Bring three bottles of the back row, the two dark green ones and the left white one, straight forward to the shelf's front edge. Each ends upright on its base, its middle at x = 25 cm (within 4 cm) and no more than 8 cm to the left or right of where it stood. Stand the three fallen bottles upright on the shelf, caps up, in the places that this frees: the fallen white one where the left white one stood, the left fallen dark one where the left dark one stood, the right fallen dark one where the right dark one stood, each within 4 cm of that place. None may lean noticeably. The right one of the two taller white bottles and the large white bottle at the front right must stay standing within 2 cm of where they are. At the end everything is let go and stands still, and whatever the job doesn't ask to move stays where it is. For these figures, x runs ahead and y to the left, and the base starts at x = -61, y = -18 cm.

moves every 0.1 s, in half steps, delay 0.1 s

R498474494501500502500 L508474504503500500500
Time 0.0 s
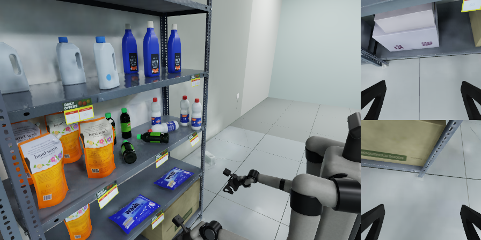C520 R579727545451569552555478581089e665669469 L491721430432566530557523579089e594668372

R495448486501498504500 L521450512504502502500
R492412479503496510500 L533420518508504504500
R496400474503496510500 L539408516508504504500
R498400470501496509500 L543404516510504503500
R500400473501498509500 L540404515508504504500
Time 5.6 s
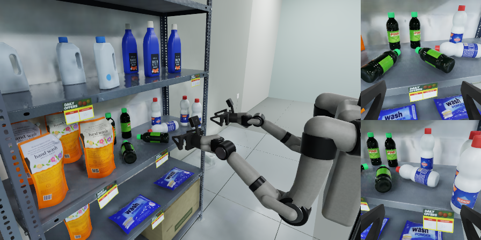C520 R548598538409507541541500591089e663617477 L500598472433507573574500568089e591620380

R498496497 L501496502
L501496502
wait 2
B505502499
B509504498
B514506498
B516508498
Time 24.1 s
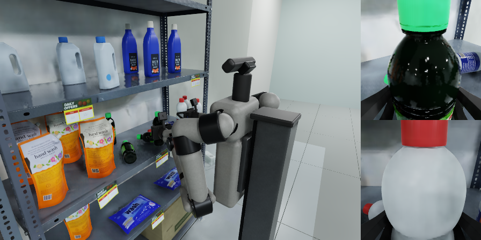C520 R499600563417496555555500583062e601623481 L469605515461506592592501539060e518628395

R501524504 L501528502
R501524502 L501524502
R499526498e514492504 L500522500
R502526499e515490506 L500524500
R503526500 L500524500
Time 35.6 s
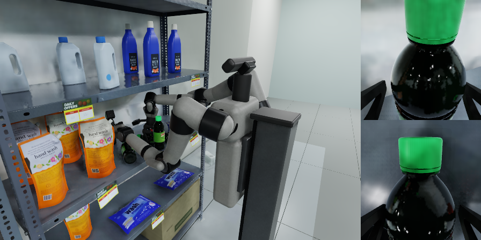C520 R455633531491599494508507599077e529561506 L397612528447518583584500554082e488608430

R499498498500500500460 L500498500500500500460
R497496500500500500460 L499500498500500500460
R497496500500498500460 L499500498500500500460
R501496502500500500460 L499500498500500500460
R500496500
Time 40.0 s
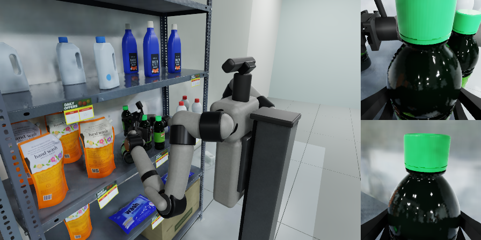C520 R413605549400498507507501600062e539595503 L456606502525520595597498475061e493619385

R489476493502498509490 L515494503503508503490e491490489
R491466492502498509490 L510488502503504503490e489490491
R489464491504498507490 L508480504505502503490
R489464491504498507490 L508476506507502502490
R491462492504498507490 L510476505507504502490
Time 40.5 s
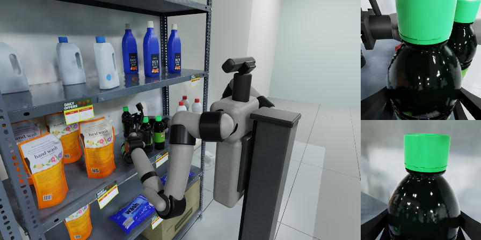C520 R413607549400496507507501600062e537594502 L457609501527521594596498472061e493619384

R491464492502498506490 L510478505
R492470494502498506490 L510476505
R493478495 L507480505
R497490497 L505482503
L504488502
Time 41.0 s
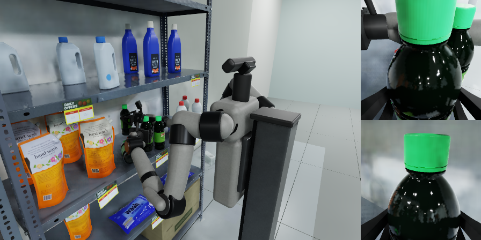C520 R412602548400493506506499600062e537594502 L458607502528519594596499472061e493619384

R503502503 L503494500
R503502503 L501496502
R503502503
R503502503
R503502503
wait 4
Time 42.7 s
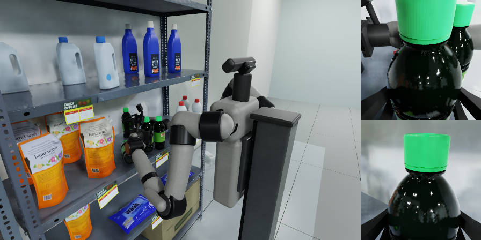C520 R413608549400494507507500600062e536593501 L458608502528518594596500471061e493619384

R494500492 L499524498e497492490
R494502492 L499522498e495492488
R494502492 L500512497
R496500493 L497506497
R496500493 L497504497
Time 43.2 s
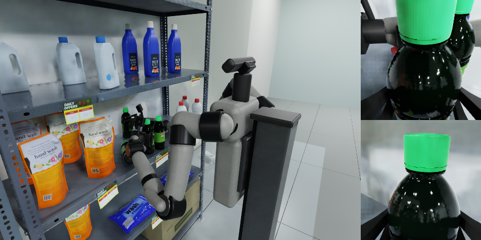C520 R412608549400492506507499600062e534593501 L459612503529518594595500470061e493618383

R498502494 L497504497
R498502494 L497504497
R496502493 L497504497
R498500494 L499504498
R498502494 L497504500
R499500496
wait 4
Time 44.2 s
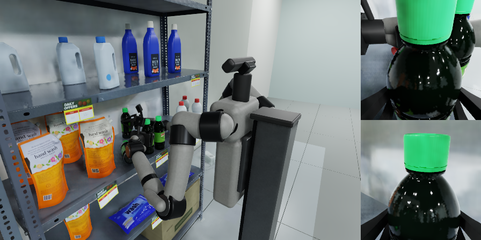C520 R412608548400493506506499600062e534593501 L459612503529518594596500470061e493618383

R500500500500500500529 L500500500497500500529
R500500500500500500529 L500500500497500500529
R501500502499502498526 L500500500500500500526
R503500503499502498507 L500504497499500498507
R501500504
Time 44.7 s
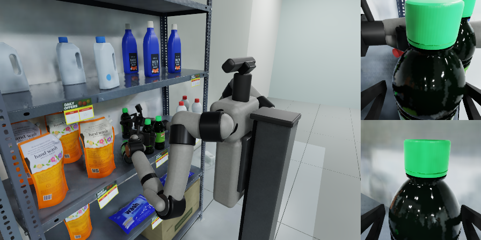C520 R411606547400492505505499600088e534593500 L458611503529518594596501471088e493618383

R505508509
R504506505
hold
R501496502
R514494501502498496500 L500496487497498500500
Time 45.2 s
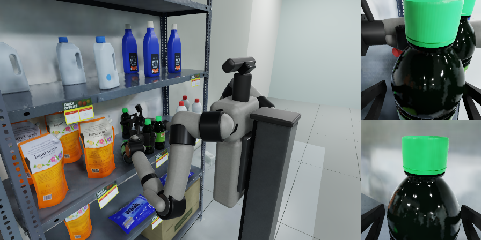C520 R412607548400493506506500600089e535593501 L459611503529518594596501471089e493618382

R527494501502498490500 L501490476496496501500
R548504504501498483500 L499488464494494505500
R563514507502496477500 L492490457491490505500
R564516501507492471500 L475504455485484507500
R558510498510490465500 L465514459482480513500e492476460
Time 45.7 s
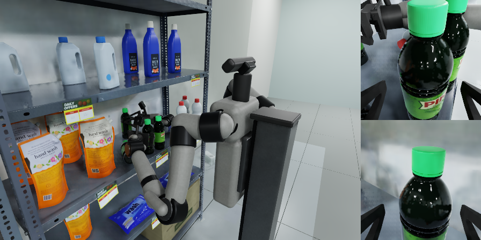C520 R420606547400505502501497600089e548597507 L456610495522525594597502477089e494617377

R546500493513488466500 L456522466479478515500e483474467
R537496495516488466500 L452522475479478515500
R536490499515484469500 L450518487480476514500
R537490500514482470500 L449512496480474517500
R540496511514482470500 L452504512482476515500
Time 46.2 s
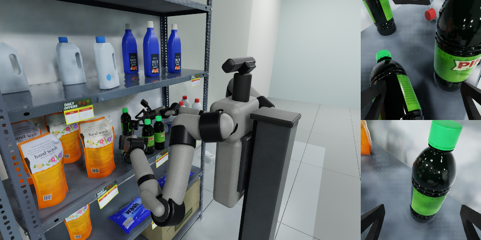C520 R431608546407535493488488599089e559590517 L444617488498543590599510497089e491613372

R542498512515482469500 L451500520482476513500e454472529
R544500515515482469500 L441494529482476510500e445466546
R546500521515484469500 L439488536482478507500
R546502524514484467500 L442480546481480505500
R546506527513484466500 L447472555481482503500
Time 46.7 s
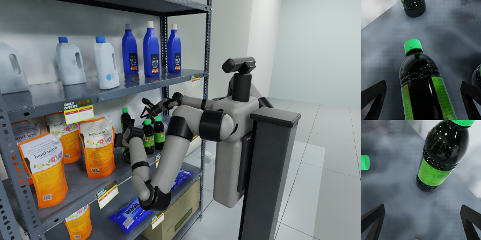C520 R442609548422560484468483593089e563576523 L432620493478558578597518515089e480607383

R546504527511486467500 L462466563479484497500
R545502525511488467500 L474464569476486494500
R542504525513488466500 L486466570477490488500
R538504523511490470500 L485466560479492484500
R522498513506496482500 L490474537487496490500
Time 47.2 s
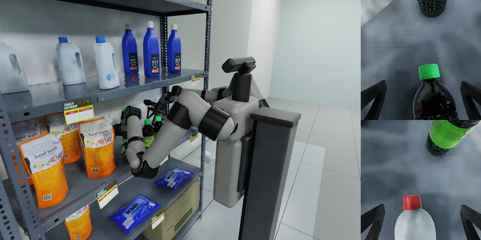C520 R454612553445582483452486586089e562564525 L424617506475577559596513524089e470596407

R518502509506496485500 L499482527487498490500
R522510508506494482500 L501498517483496486500
R521508509506494482500 L497498515484496484500
R507498502502498490500 L499484517495500494500e490454522
R503496500502498493500 L502490509493500495500e492462512
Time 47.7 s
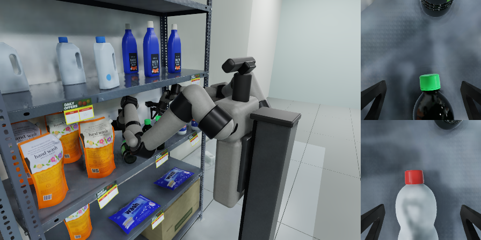C520 R460614557459590486447489584089e560559524 L422617511482586548596505527089e467584420

R506502500502498493500 L503500503492498494500
R511508504501498492500 L502502499491496492500
R511506504501498492500 L507500502491498492500
R508504504504496492500 L504496505492500494500
R506502500502496493500 L503498503493500495500
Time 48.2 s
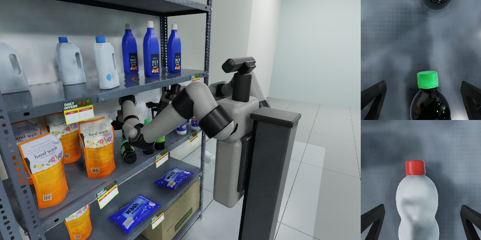C520 R463615559464593487446491584089e559557524 L422618510487591540596501529089e466578423

L503496503
L504494505e497480503
R496498495 L504496505e496482501
R496498495 L498492504
R497498497 L493492501
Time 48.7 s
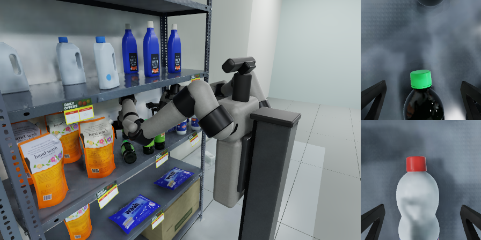C520 R463616559467593487445492583089e559557524 L424619511490592538596498529089e466574425

L497494503
L500496503
L500496503
hold
hold
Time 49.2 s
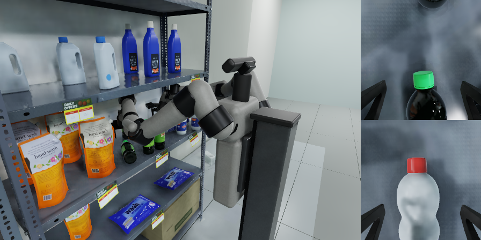C520 R463616558467593487444492583089e558557524 L424618511489592538596499529089e466574425

hold
hold
hold
R510516505503500495500 L505512488489498491500
R519534510505498488500 L511526473478494480500
R523548512506498485500 L519534463472492476500
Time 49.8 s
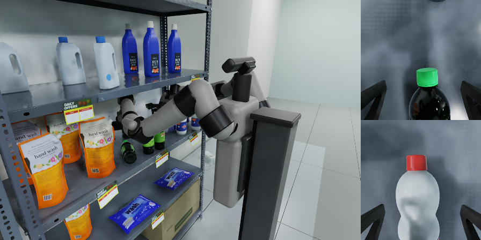C520 R464618559469595489444492582089e558557523 L423621508492594533595497531089e466571426

R519546510507498486500 L526528465475494479500
R510528505504498492500 L519516479484496487500
R506522500500498494500 L513514478486498493500
R504524502500500494500 L518516477488500495500e502476506
R506526500 L520518478488498495500e504476505
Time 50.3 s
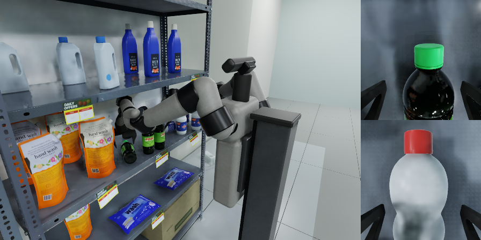C520 R467625562478597493442493581089e555558522 L427628501504598517593490536089e467564431

R506524498500500494500 L510512481492498496500
R504518499 L504506486493500498500
R502514499 L509506489495500497500
R502512499 L508506491496500498500
R503514500500500497500 L508506488496500498500e504480505
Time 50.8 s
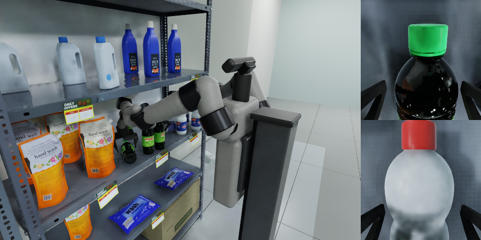C520 R468629562481598494442494581089e554559522 L429631497506599511592490537089e467561431

R503514500 L511508485495500497500e505474506
R500512497 L498504486494498500500
R502510499 L496496493
R503508500 L503500497
R503506500 L506500500e504490505
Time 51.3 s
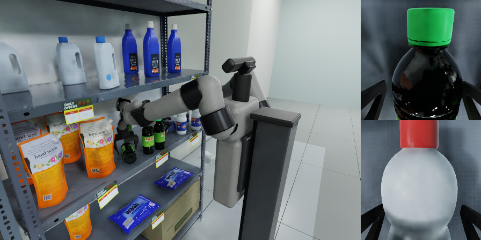C520 R468630563482598494441494581089e553560521 L430633494508599508592490538089e468558432

R502504499 L504500499e504490505
R502504499
R502504499 L503496503
L503498503
hold
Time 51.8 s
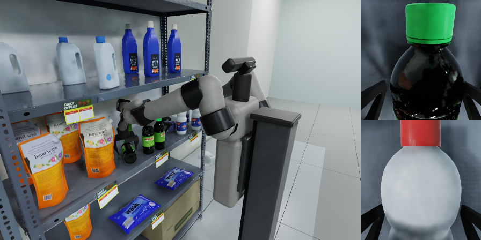C520 R468631562482598494441495581089e553560521 L431633494508599507592490538089e468557432

hold
hold
hold
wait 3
R500498500502500499460 L500498500500500500460
R500498500502500499460 L500498500500500500460
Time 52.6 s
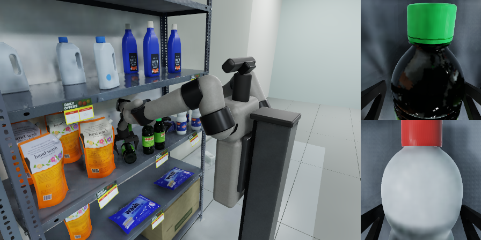C520 R468632562482598494441495581082e553561521 L430633494508599507592490538082e468557432

R500496500500500500460 L500498500500500500460
R498496501500500500460 L499498498500500500460
R498496501500500500460 L500498500500500500460
R500498500500500500460 L499498498498500501460
hold
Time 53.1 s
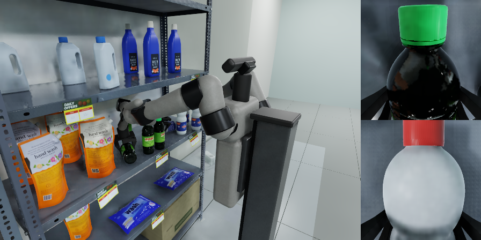C520 R469632562482598494442495581063e553561521 L431633494508599507592490538063e468557432

hold
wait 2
R498484501503502503490 L497484503501504510490
R494470502505504506490 L493470504502510521490
R487460506506508510490 L485456513507512530490
R482452515507510515490 L471450512508510535490e487476466
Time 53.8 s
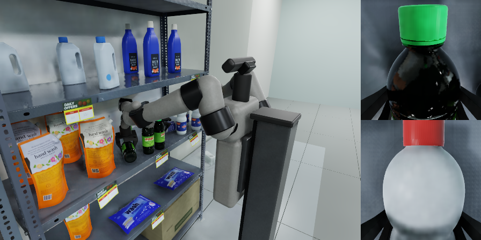C520 R468631561481598495443493582063e554561522 L431631496498600508594499533063e467558429

R474446522510512518490 L465456517511510535490e492466475
R471446525510514521490 L458454528514510538490
R465448524509516523490 L451452538519510539490
R465452524508518525490 L453460540520510536490
R464454525510522528490 L445460541521508534490
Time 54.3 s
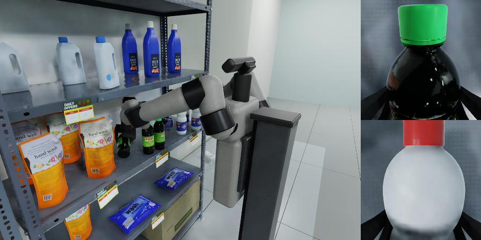C520 R462623565467594505455480587063e556561523 L423623502470593520594524525063e465556423

R463454524510522531490 L440458543523508533490
R463454524509522532490 L442454546525506529490
R465454527509524532490 L451452547523504525490
R468456524508524535490 L453450547524502522490
R465456517508522535490 L452450548525500521490
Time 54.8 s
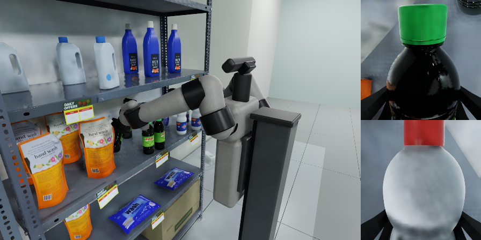C520 R454616572447582521482465592063e557567523 L410616512451579538587542527063e464557422

R468458511507520533490 L461450554528500518490
R470458515507520533490 L468450556527500516490
R474454516507520536490 L470454551527498514490e504524517
R476454515507520536490 L473452552529498512490e505528519
R478454511507520536490 L480462548529498512490
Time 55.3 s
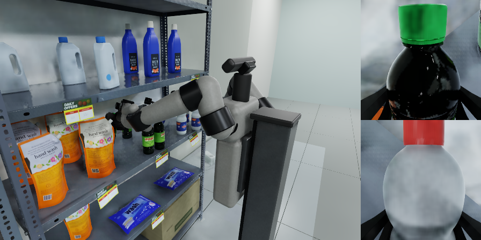C520 R449611576433564537511458590063e558579521 L400608523441562552581545537063e466561426

R479452510508520538490 L484464550529498510490
R482448510507518539490 L482462544531498508490
R488450510507518539490 L480458538531498508490
R492448512507520539490e489552468 L483462533532498507490
R492448509507520539490e485552463 L486466530534498506490e506536508
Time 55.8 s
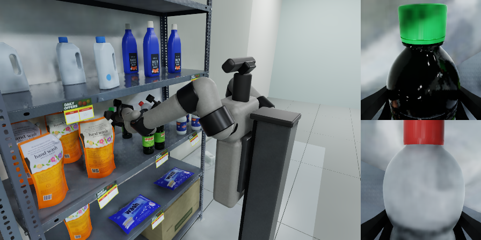C520 R447605580426541553539461584063e558591516 L396604532438545564578539549063e467567430

R496448508509518539490 L488470523535498504490e508542504
R501448510509518539490 L495476522535500502490
R507448515509520539490 L503478519535500502490
R511448517508520540490e472540451 L502472514537500503490
R514454514507518539490e466540445 L500472500535500502490
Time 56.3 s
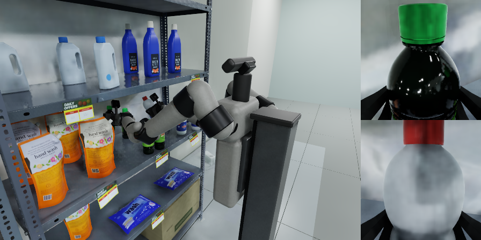C520 R449599583428516568563473573063e555603507 L394603536436525573577525559063e469577430

R516460513507516539490 L502472490535500502490
R517464511507516539490 L502472477537502500490e507560465
R523466518508518538490e463514453 L499476467534500500490e510564463
R517472514507512523490e463510456 L497484474520500502490
R504486502503506516490 L501494483511502501490
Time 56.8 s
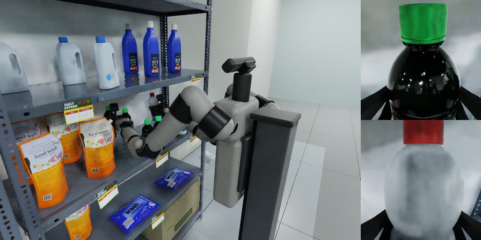C520 R455596588439493579579490560063e548610496 L396602532437507577577507563063e471589424

R495486497504502515490 L502478490515502503490
R501482502506504513490 L501472492517502504490e512524492
R508482506505506512490e470498470 L499478490513500502490e513526494
R508482506505506512490e465498464 L502484493510500502490
R499482498503502513490 L506484498510502502490
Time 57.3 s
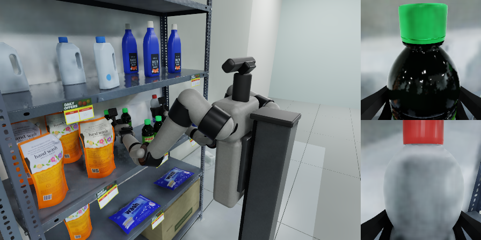C520 R457600590444488582583496556063e544612490 L396605528437503577578503563063e473596421

R493482495505500512490 L503476495513502502490
R497476500508500509490 L499470496511502504490
R498472501505500506490e480490486 L496468498507500505490e510510502
R497466503505500506490e480492486 L494466500507500505490e507508505
R495462497505498506490 L500470503505500503490
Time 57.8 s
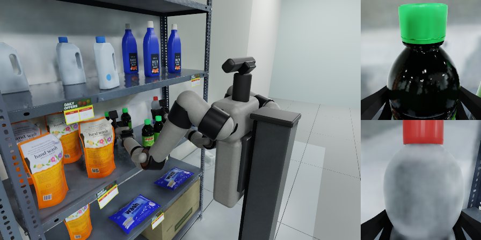C520 R458603590446487583584499554063e540612486 L396607527437500578578500563063e475599420

R490460495507496505490 L505470509505502503490
R492464496507498505490 L502468506505502503490
R497470500504500505490 L498470504
R498476501 L497478503
R498486501 L497486500
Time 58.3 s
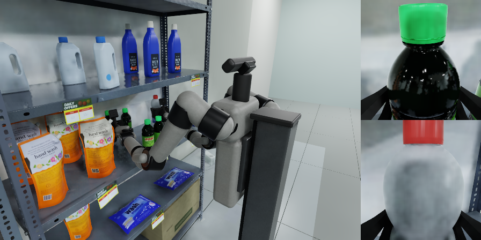C520 R457599590446484582584500555063e539611485 L397605528438499578578500562063e476599420

R500492500 L500492500
R501496502 L500496500
hold
hold
hold
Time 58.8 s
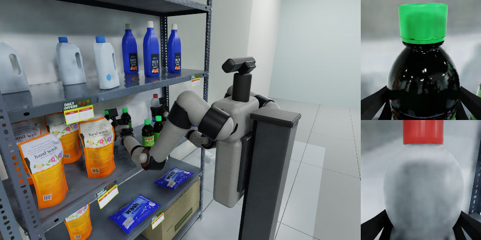C520 R457598590446483582584500555063e539611485 L397604528438498578578500562063e475599420

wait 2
R500508500 L499510498
R500516500 L499518498
R500522500 L499524498
R501518502e486494486 L502522499
R501514502e482494481 L502518499e515514508
